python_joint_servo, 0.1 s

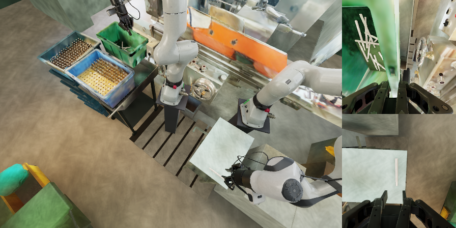R joints -123 55 -71 -124 49 131 -114, -511 -139 77, 9 24 -97, -94 33 0, 40. L joints 33 16 28 -106 -5 90 -13, 239 711 235, -26 -41 -87, 95 -28 -15, 17. Camera -628 170 897, 42 10 -90, 28 -96 3
right.servo_j([-2.154, 0.951, -1.234, -2.163, 0.856, 2.278, -1.984])
right.gripper.move(0.040)
left.servo_j([0.582, 0.273, 0.482, -1.853, -0.086, 1.576, -0.219])
left.gripper.move(0.017)

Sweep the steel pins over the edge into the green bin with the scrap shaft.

right.servo_j([-2.163, 0.956, -1.229, -2.154, 0.856, 2.278, -1.985])
left.servo_j([0.588, 0.418, 0.456, -1.845, -0.146, 1.658, -0.177])
left.gripper.move(0.000)
